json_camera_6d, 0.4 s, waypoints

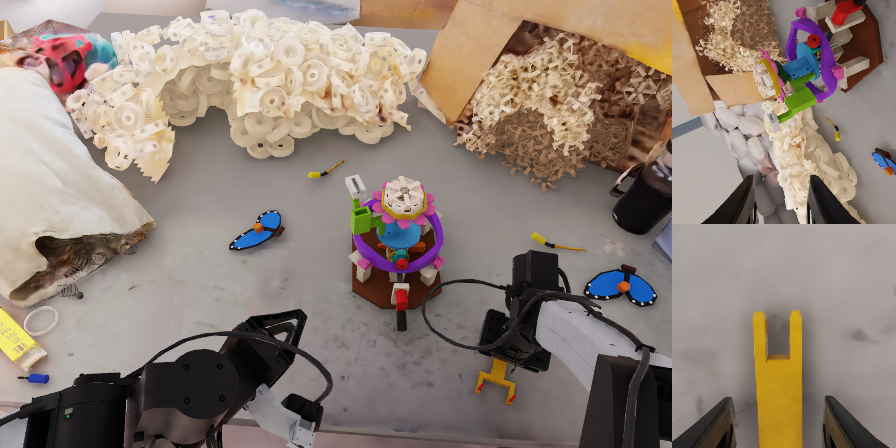R 283 211 769, 9 42 91, 93 30 -23, 44. L -53 123 545, 55 -38 74, -44 62 65, 28. Camera 752, 0 -62 -78
{"right": {"position": [0.283, 0.211, 0.769], "rotation": [0.362, -0.860, 0.360, 0.928, 0.296, -0.226], "gripper": 0.044}, "left": {"position": [-0.053, 0.123, 0.545], "rotation": [0.707, 0.685, -0.175, -0.441, 0.621, 0.647], "gripper": 0.028}}

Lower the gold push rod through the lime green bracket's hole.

{"right": {"position": [0.284, 0.212, 0.773], "rotation": [0.358, -0.862, 0.358, 0.930, 0.294, -0.221], "gripper": 0.045}, "left": {"position": [-0.053, 0.122, 0.544], "rotation": [0.708, 0.684, -0.175, -0.441, 0.621, 0.648], "gripper": 0.027}}
